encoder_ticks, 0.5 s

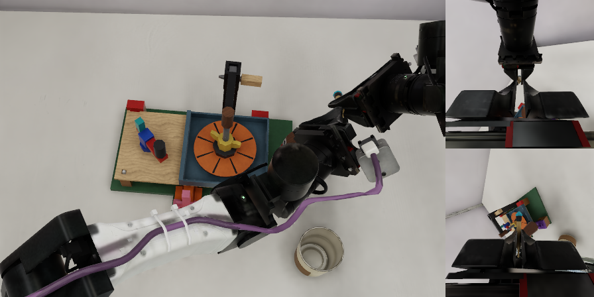R joints 3 91 87 -50 -19 56, 388 -203 224, 53 36 -77, -54 -55 -63, 9. L joints -62 115 84 31 -17 40, 348 -193 249, 71 -71 -1, -55 -54 -63, 16. Camera -12 22 863, 44 -4 -90, -1 -100 4
2084,3084,3041,1477,1834,2687,9,1343,3357,3001,2401,1858,2499,16

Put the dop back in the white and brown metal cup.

2084,3084,3041,1477,1834,2687,0,1343,3357,3002,2402,1857,2500,0
